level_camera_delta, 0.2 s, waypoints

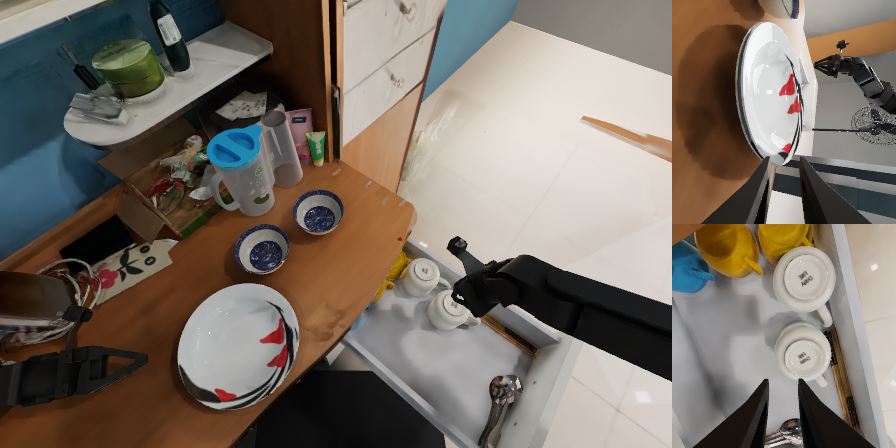R 251 620 187, -19 97 15, 83 8 55, 22. L -342 545 55, 90 36 24, 39 -92 -10, 22. Base. Camera 646, -1 86 50, 100 2 0

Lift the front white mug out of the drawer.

R512510500500501497501 L500500500500500500501 B500500500
